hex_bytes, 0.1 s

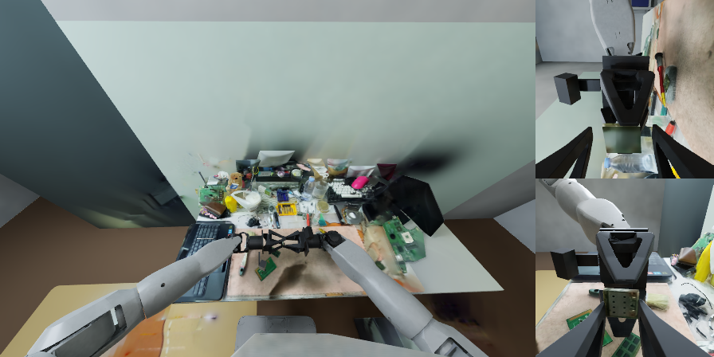R 78 669 252, -100 0 -4, -4 0 100, 29. L 66 664 253, 100 1 4, -1 100 -1, 55. Base. Camera 801, 0 72 69, 100 0 0

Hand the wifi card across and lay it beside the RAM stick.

800800800800800800CE97F77F97FE800800800620800800800
